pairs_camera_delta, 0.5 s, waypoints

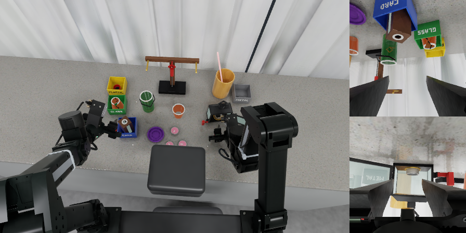R 216 42 949, -5 -46 88, -99 11 0, 51. L -242 11 818, 24 -37 90, -95 -29 14, 55. Camera 920, 0 -45 -89

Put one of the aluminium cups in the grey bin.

R: position x=-14 y=-10 z=+29 rotation rx=+6.7 ry=-1.1 rz=+5.2 grip=+1 | L: position x=+0 y=+0 z=+0 rotation rx=-0.1 ry=+0.1 rz=+0.0 grip=+1
